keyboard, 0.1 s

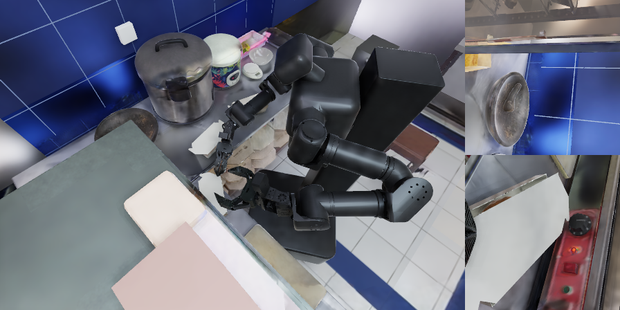R -77 1115 587, -25 48 -84, -96 0 28, 0. L -58 800 397, -85 24 46, 47 -3 88, 95. Camera 1194, 0 84 53, 100 0 0

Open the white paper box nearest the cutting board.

R> a1 r1 s4
